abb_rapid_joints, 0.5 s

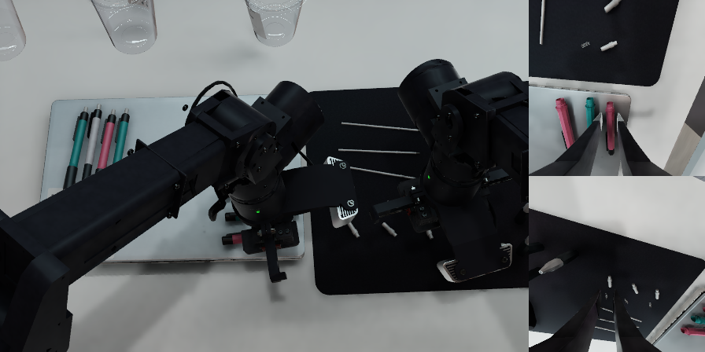R joints 20 108 81 -61 1 -176, 334 -180 40, -1 0 -100, -27 96 0, 18. L joints -41 122 98 -58 5 42, 324 6 34, 0 -16 -99, -99 -12 2, 21. Camera -3 4 849, 44 1 -90, -1 -100 -2
T_ROB_R: MoveAbsJ [19.8,107.7,81.0,-61.2,0.8,-175.5], vmax, fine, tool0;
T_ROB_R: g_MoveTo 17.6;
T_ROB_L: MoveAbsJ [-41.0,121.6,98.0,-58.5,5.2,42.4], vmax, fine, tool0;
T_ROB_L: g_MoveTo 21.3;

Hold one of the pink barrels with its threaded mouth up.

T_ROB_R: MoveAbsJ [19.9,108.4,76.5,-56.0,0.9,-175.5], vmax, fine, tool0;
T_ROB_R: g_MoveTo 17.0;
T_ROB_L: MoveAbsJ [-41.1,122.0,98.1,-58.5,4.9,42.7], vmax, fine, tool0;
T_ROB_L: g_MoveTo 0.0;
